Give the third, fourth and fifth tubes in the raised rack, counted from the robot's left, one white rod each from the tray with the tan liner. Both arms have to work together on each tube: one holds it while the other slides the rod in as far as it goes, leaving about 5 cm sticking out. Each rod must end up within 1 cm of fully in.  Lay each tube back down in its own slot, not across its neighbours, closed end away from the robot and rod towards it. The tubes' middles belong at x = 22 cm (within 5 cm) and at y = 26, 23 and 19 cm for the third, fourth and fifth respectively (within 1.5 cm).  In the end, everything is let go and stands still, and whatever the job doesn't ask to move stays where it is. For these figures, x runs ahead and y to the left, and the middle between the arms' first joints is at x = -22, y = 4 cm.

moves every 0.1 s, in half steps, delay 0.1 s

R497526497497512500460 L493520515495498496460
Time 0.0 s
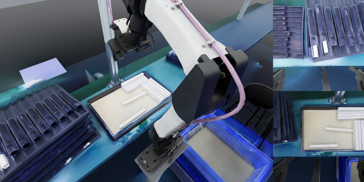C547 R492582369468588536578502563090 L385582282469588536578501563090

R497552495496522502460 L487542531491496492460
R495574493494534500460 L479562543489494488462
R491572498499540504478 L476572546486492485482
R489568506502546507487 L475568544488488487490
R491568511503550508500 L475564544489488488500
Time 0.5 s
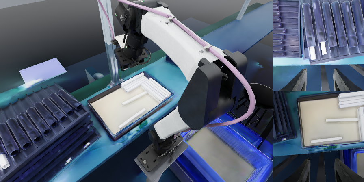C547 R491598365476592532586505551029 L382593290476593529578500563033

R490566512505552507500 L475566544489488488500
R490566512505552507500 L476566543489488488500
R490566512503552508500 L478568544488488487500
R491568511503552508500 L478566547488488487500
R491570511503552508500 L475562547489488488500
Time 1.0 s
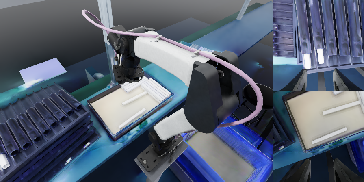C547 R490615363486593533597506526029 L378608299485597519575499566033

R488574511503552508500 L474554549489488491500
R486576509502554507500 L474550549489488491500
R486578509502554507500 L476552548489488491500
R488576508503554508500 L476556546489488488500
R488578508503554508500 L479560543488488487500
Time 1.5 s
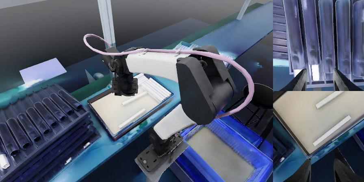C547 R489633361495595532600506498029 L373621309491599511572499570033

R488578505503554508500 L479558543486490485500
R485578505503554508500 L485560542485490487500
R486578504505556510500 L490554536483490486500
R486578504505556510500 L496552526483490483500
R486578504504556511500 L503532508485492487500
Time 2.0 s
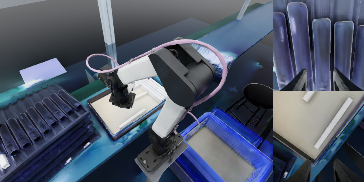C547 R487650359502596529595507468029 L367633320496600506569499573033

R486580504504556511500 L509516492488494490500
R487580502505556512500 L517502483491496492500
R487576499505552510500 L515496486492496493500
R490552502506540508500 L513496488492496493500
R490544505508536507500 L513496488492496493500
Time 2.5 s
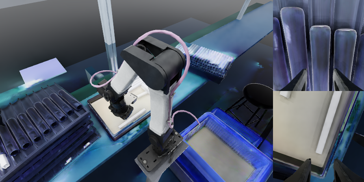C547 R485666357506597525581510442029 L367636321498600503567499574033

R493538505506532505500 L512498489494498495500
R498542499503530503500 L509502492495500496500
R503538497502526501500 L505506494
R501526498503520500500 L503504497
R503522497501516498500 L501504498
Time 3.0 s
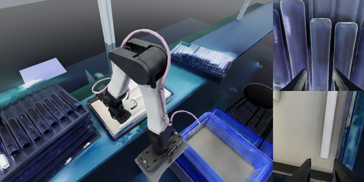C547 R483673358506597525570514430029 L368635319500600501567499575033

R504520495501514498500 L500504500
R505520494500514497500 L500504500
R505522494500514497500 L500504500
R505522494500512497500
R504518495500510497500
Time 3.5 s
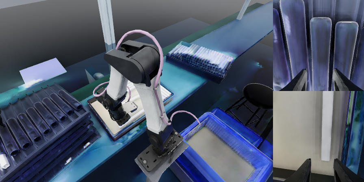C547 R483677357507597524565514425029 L368635319501600500567499575033

R504510495500508497500
R504506495501504496500
R504504495
R507504495
R508504497500502494500
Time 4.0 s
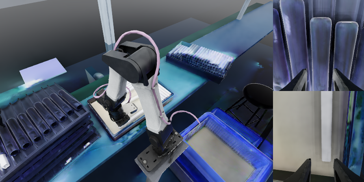C547 R483678357507597525563515424029 L368635319501600500567499575033

R507504498
R506502500
R504500501
R504498501
hold
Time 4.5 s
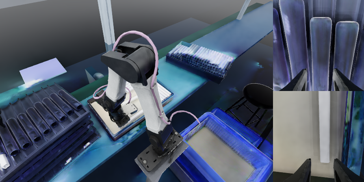C547 R483678357508597525563514423029 L368635319501600500567499575033

hold
hold
hold
hold
hold
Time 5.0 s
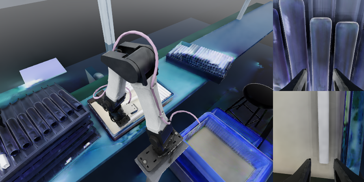C547 R484678357509596525563514423029 L368635319501600500567499575033

R494516498495498496500 L511518491494500495500
R488534495494494492500 L521536481489500491500
R488546492491494489500 L520544483488500490500
R492548491491494489500 L514546491489500491500
R497542495492496491500 L503536500492500493500
R497538497494498492500 L502528501494500495500
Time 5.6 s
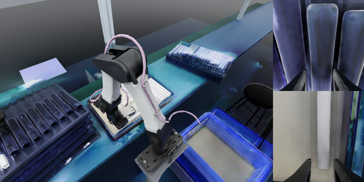C547 R482686356515597520565506424029 L371643317506600494567500574032

R498536496494500492500 L500522503
R501536496494500492500 L497518503497500497500
R504526495497502495500 L499522504
R507516492 L499526504495500496500
R505510494 L499530504495500496500
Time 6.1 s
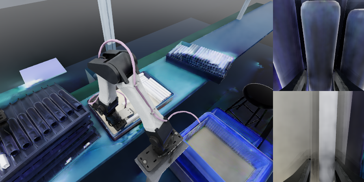C547 R481691356519597518565501424029 L372645317508599492567501574032

R504508495 L499534504494500495500
R504506495498500499472 L499534504
R504504495498500499472 L499534504
R503504497500500500484 L499534504497500497468
R503502497500500500484 L499536504497500497468
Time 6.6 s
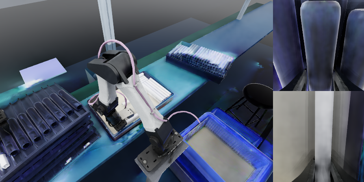C547 R481691356519597518565501424017 L372645317509599491567501574031

R503502497500500500484 L499534504496500499470
R503500497 L499534504496500499470
R510470498 L499534504497500497470
R517442499 L499534504
R520430499 L499534504
R524404497501486498490 L499506504498500499490
R533390489500472494490 L499478504500500500490
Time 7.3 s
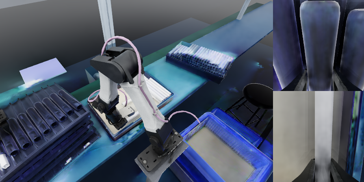C547 R481683356516597519566504425017 L372645317509599491567501574031

R544394480501458490490 L503452503502498501490
R542406476501448487490 L506426502503494503490
R542424473500444484490 L523420498504484498490
R539432470500440484490 L535418496504474495490
R535432472502438486490 L548424494504466493490
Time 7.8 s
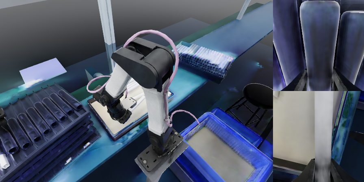C547 R487665353513596526583504444017 L373640317510599491564501577031

R532432475503438487490 L554426496507460492490
R531432477505438485490 L557430499508456491490
R531434474505438485490 L559440496506454490490
R532436472505436485490 L559446496505454488490
R534436474505438485490 L559448496505454488490
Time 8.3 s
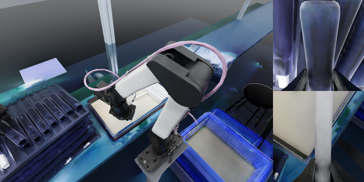C547 R490651349504594533597504477017 L381634317516599495545497589031

R534438474503438484490 L557448499506454490490
R534440474503438484490 L554446502508452491490
R531440474503436484490 L551446505508452491490
R525438474505436488490 L552448508511452491490
R513444476505436491490 L552450508511452491490
